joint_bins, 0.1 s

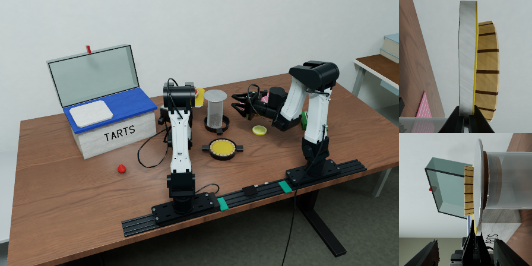R joints 16 98 17 81 -25 89, 350 -82 171, 76 64 -1, 1 -3 -100, 42. L joints -17 112 27 85 7 -91, 416 106 150, 91 -41 0, 0 0 100, 8. Camera -728 453 922, 75 -27 -61, -33 -94 0

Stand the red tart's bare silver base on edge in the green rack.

128 133 130 131 129 127 113 128 128 128 128 128 128 0
